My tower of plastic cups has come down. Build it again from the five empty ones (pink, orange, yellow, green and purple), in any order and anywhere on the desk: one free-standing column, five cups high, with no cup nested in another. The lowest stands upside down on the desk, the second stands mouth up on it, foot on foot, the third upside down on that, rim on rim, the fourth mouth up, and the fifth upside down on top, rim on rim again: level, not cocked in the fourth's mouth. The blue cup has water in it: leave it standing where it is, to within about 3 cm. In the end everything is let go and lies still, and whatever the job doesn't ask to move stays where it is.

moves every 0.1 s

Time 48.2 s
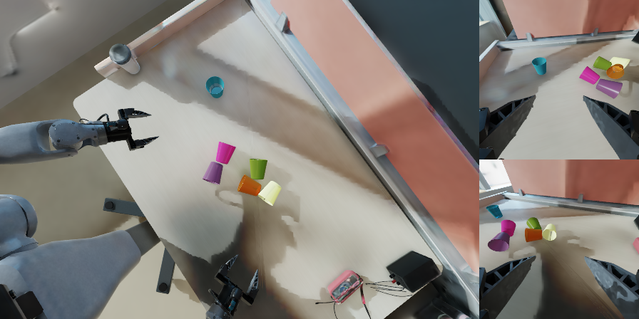C586 R506703173551558563578500437082e433638071 L425705294576560526532501405082e304641258

R501502506
R502504512
R504508524499497501500
R506511532499494502500
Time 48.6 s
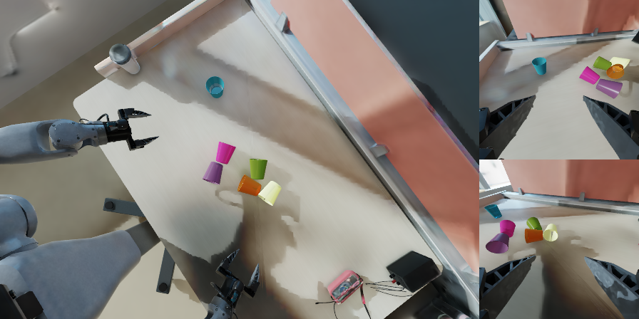C586 R507706179549559564578501438082e441637074 L425705294576560526532501405082e304641258

R505507527499494501500
R505507527498494501500
R506509532498493502500
R506511536497491501500
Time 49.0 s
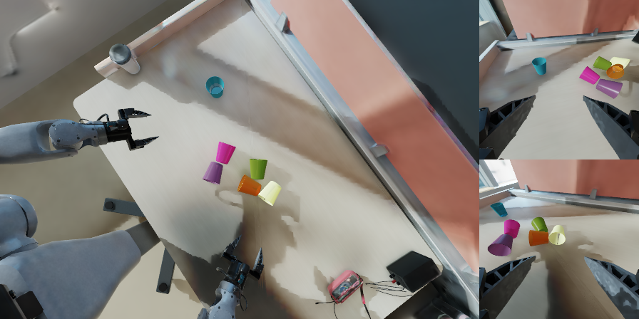C586 R510709190542561567583503444082e459632083 L425705294576560526532501405082e304641258

R504507524498493500500
R503509524497492501500
R504512529497491504500
R505511535497490503500
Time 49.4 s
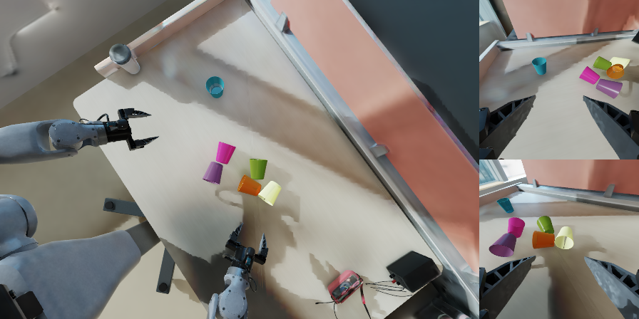C586 R513713201533565569588505453082e473625095 L425705294576560526532501405082e304641258

R503508524498493501500
R503509524498493501500
R505511530498492503500
R506511536497490503500
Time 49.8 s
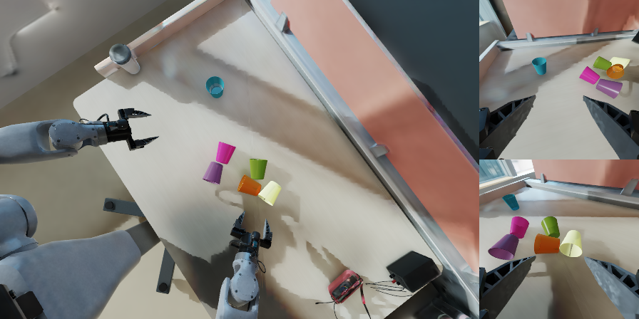C586 R515716210525567570592507461082e481623107 L425705294576560526532501405082e304641258

R503508524498493502500
R503509524498493501500
R504511529498492503500
R506512536498490503500
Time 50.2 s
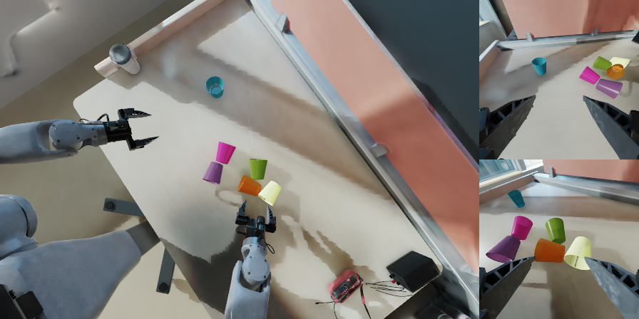C586 R517719223512570571596510473082e487624122 L425705294576560526532501405082e304641258

R503509524498494502500
R503510523498494502500
R504512529498492503500
R506513533498492502500
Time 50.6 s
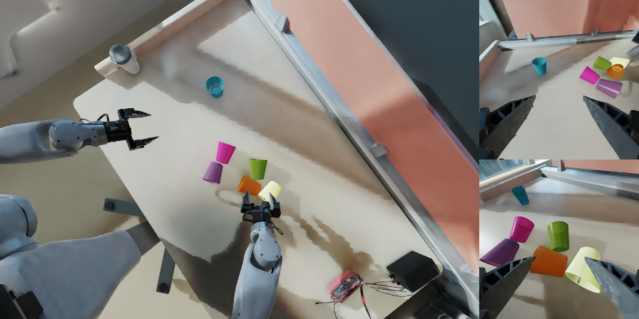C586 R519723232504571570597513481082e489627134 L425705294576560526532501405082e304641258

R501511523498494501500
R500510518498495501500
R501510517499495502500
R502509518499496502500
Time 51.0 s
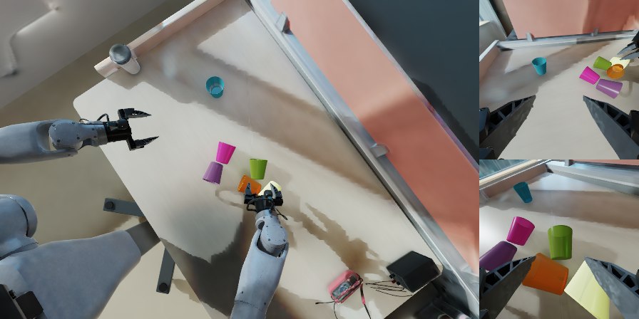C586 R521727241496573568598515489082e489632146 L425705294576560526532501405082e304641258

R501509514499497501500
R500506512
R499505508500498501500
R499504506
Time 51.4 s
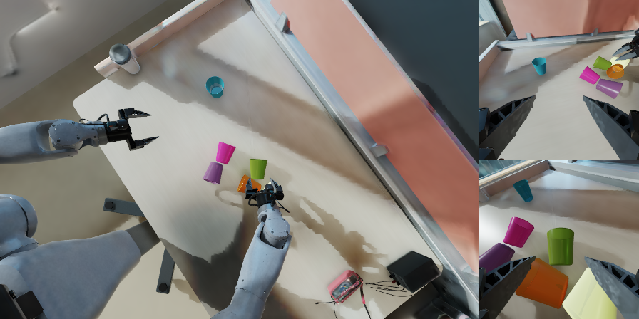C586 R521729245493573568598516492082e488635151 L425705294576560526532501405082e304641258

R500504505
R499504505499499501500
R499504506
R500504506500498500500
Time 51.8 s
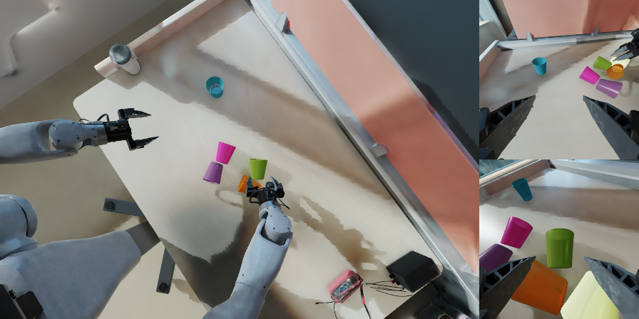C586 R522730247492574567598517493082e488637154 L425705294576560526532501405082e304641258

R499504505
R499502503
R498501501
hold
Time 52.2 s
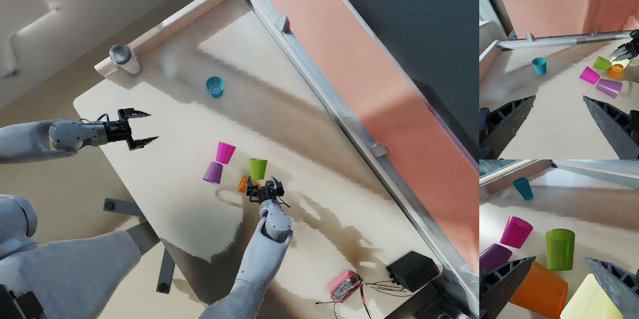C586 R522731247491574567598517494082e487639156 L425705294576560526532501405082e304641258

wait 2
R500504504
R500508508
R497514513
R496516515
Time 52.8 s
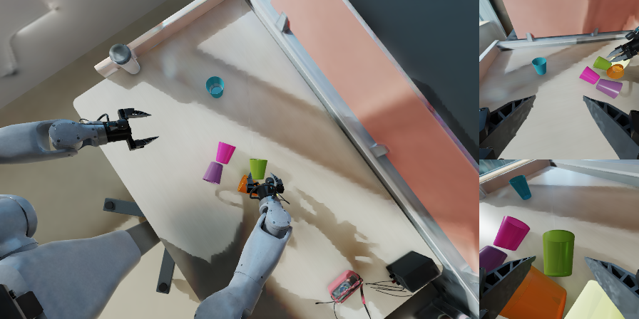C586 R522735251492574567598516494082e485642160 L425705294576560526532501405082e304641258

R496513511
R497510509
R498509509
R497509509
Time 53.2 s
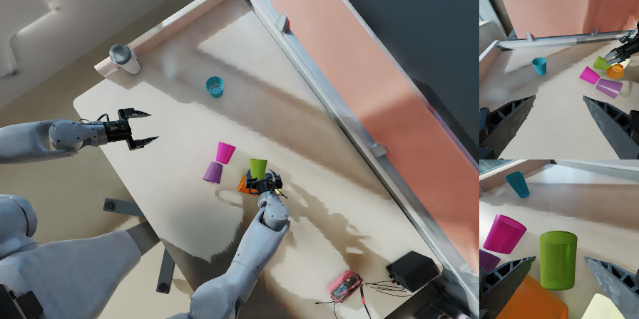C586 R522739254492574567598516494082e482648165 L425705294576560526532501405082e304641258

R496507507
R497506505
R498505504
R498505504
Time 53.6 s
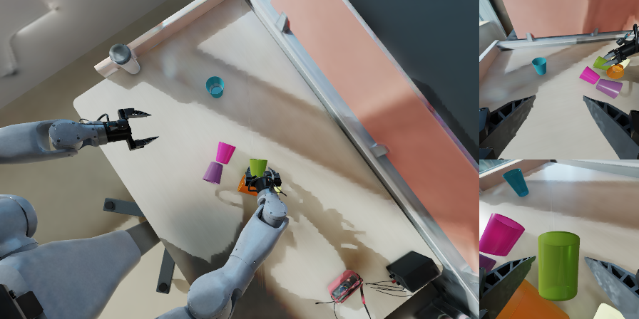C586 R521741256492574567598516494082e480651168 L425705294576560526532501405082e304641258

R498504504
R498504504
R498503503
R498502502500500501494
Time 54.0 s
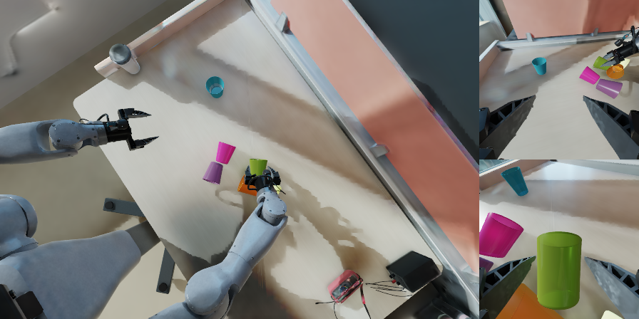C586 R521742257492574567598516494082e478653169 L425705294576560526532501405082e304641258

R499501501500500501494
R500500501500500501488
R499500501500500501488
R499500501500500500488
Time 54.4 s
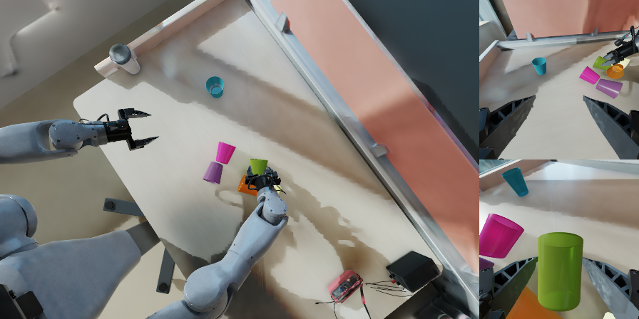C586 R521742258491573567598517495069e478654170 L425705294576560526532501405082e304641258

R500500500500500500488
R500500499500500500494
R501501499500500500494
R501500499500500500494
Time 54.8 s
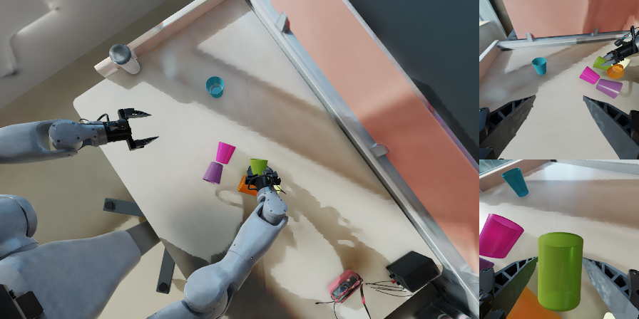C586 R521742258491573567598517494068e478654170 L425705294576560526532501405082e304641258

R500500500500500500504
hold
hold
hold
R500494499
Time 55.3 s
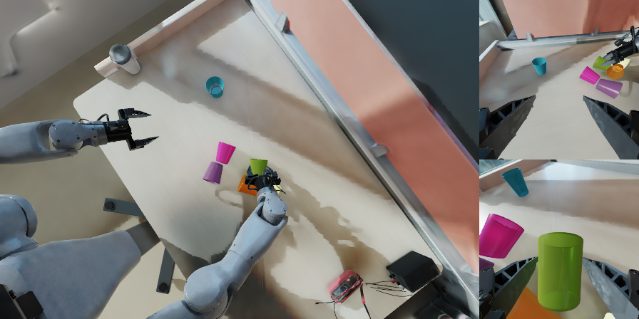C586 R520742258491573567598518495068e478653169 L425705294576560526532501405082e304641258

R500487497
R502472495
R505460493
R505455489499498497500
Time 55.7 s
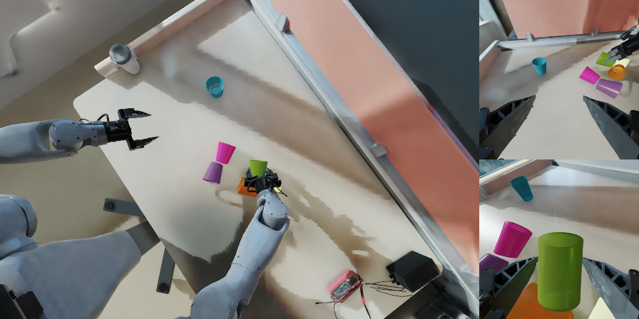C586 R520732255490574566598517495068e484642163 L425705294576560526532501405082e304641258

R503456486498496495500
R499466482496494492500
R498476478494492490500
R495486476493490489500
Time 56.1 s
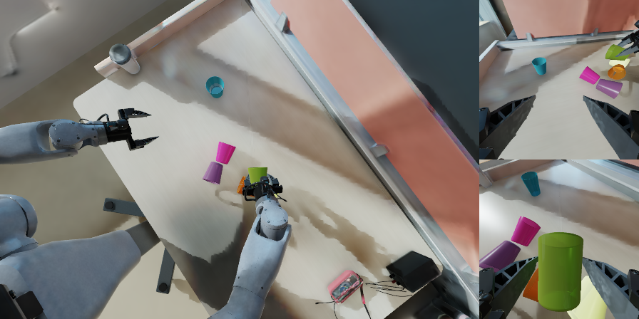C586 R518721247493580559600505505068e488627154 L425705294576560526532501405082e304641258

R495490476492489487500
R493492476492489487500
R494492478492488487500
R495494477492488487500
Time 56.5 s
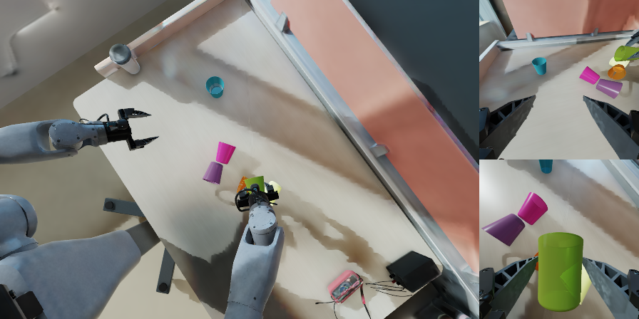C586 R515720237500588547597488522068e488617151 L425705294576560526532501405082e304641258

R495494478492489487500
R495495478491489488500
R495495479491489488500
R496497480492488487500
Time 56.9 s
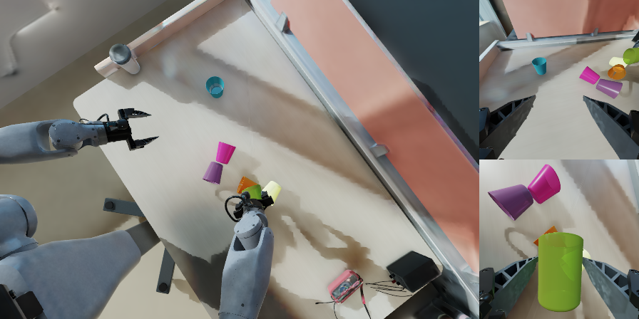C586 R513719228510593536588475540068e486608149 L425705294576560526532501405082e304641258

R496498481492488487500
R497499481491489487500
R497500482491488487500
R497501483491488487500
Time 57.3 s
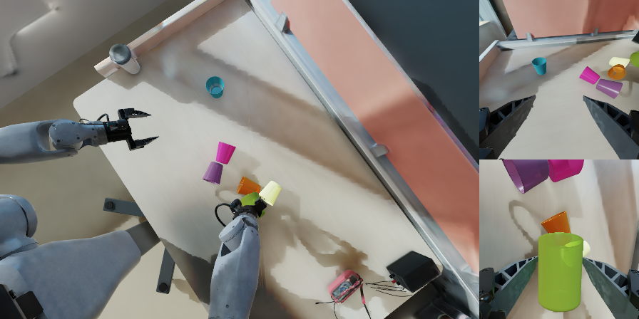C586 R512719219523594526574466558068e484602151 L425705294576560526532501405082e304641258

R498502483491488488500
R500503484491488488500
R502504484491488487500
R501506485491488487500
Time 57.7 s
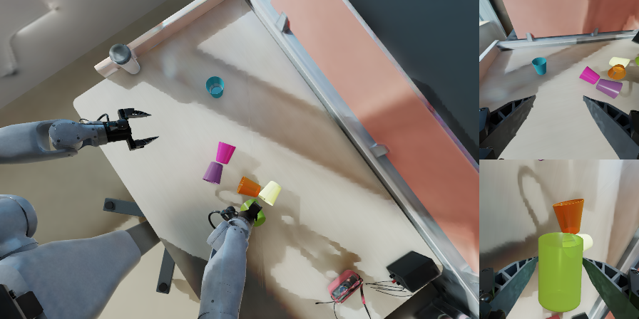C586 R513721213536591519556463574068e482599155 L425705294576560526532501405082e304641258

R501507486491488487500
R502508486491488488500
R503509486491488488500
R504510486490488488500
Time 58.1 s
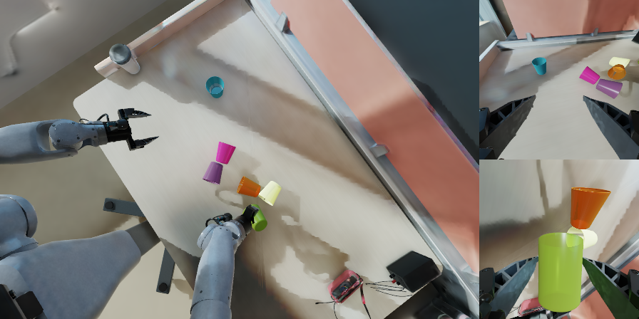C586 R515724207550585515535465587068e480599162 L425705294576560526532501405082e304641258

R503511487490488488500
R504512488491488487500
R504514487491489488500
R504514487490489488500
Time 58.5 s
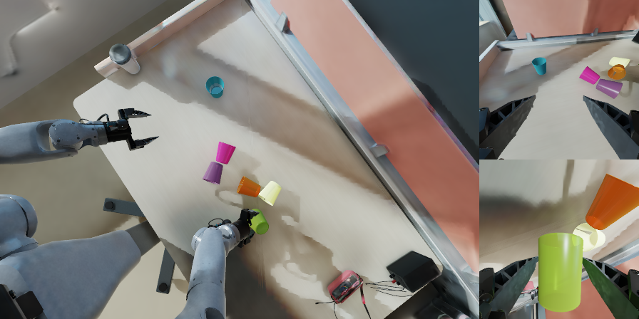C586 R517727203562578513517471594068e478603169 L425705294576560526532501405082e304641258

R505514488490488488500
R506515490490488488500
R508515490490488487500e488524530
R509515493491489488500e486525530
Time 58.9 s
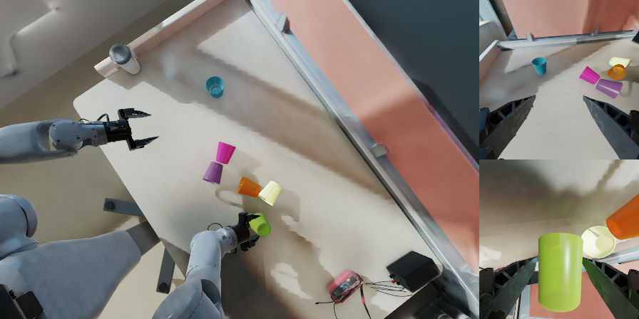C586 R521732198573567515496483598068e476611179 L425705294576560526532501405082e304641258

R509514495492490490500
R508511497494492492500
R507509497495494494500
R506507499496495496500e490513514
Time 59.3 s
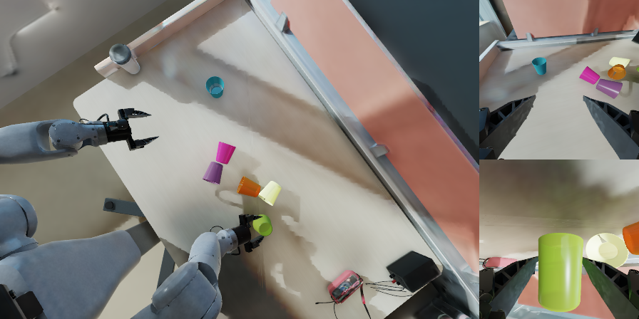C586 R525736196579559518483494598068e473620186 L425705294576560526532501405082e304641258

R505505499497496496500e489511514
R504504501497496496500
R504504500498497497500
R503503500
